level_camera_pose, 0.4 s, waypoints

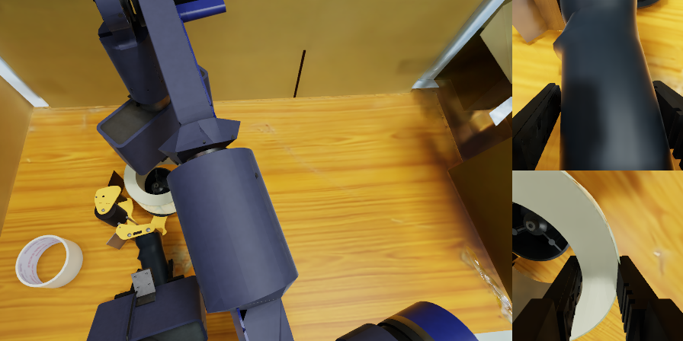R -113 453 228, 1 100 0, 65 0 76, 19. L -152 543 44, -20 70 69, 96 -1 29, 47. Camera 575, 3 92 40, 100 -4 0
R472613307501600500565500576019 L462636261480570569596499529047

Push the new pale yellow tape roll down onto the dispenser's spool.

R470614307500600500565500576000 L462636261480570569596499529002
